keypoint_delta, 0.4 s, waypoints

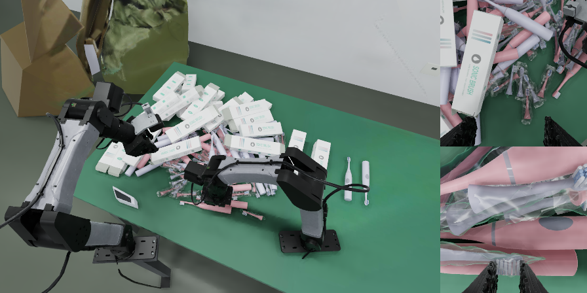R -7 842 314, 1 100 -1, 99 -2 -17, 18. L -209 611 418, 47 85 23, 45 -1 -89, 50. Camera 884, 0 83 56, 100 0 0

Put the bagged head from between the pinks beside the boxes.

R572446501502500506492501505 L500500500502500496497500504
